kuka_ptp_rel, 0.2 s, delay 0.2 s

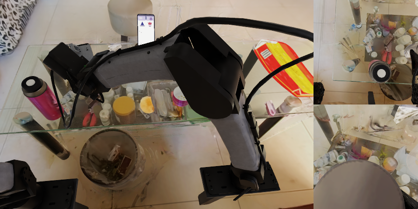R joints 61 124 91 -17 33 33, 344 150 105, 74 20 -64, 26 -97 0, 67. L joints 13 77 100 -84 5 10, 276 330 325, 48 2 -88, 3 -100 -1, 94. Camera -102 -17 572, 56 -8 -83, -9 -100 3

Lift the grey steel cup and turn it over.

R: PTP_REL {A1 -1.57, A2 -1.84, A3 -0.75, A4 -2.56, A5 -7.66, A6 4.27}
R: GRIP(25.8)
L: PTP_REL {A1 -1.28, A2 -1.81, A3 -3.06, A4 2.47, A5 1.06, A6 -2.59}
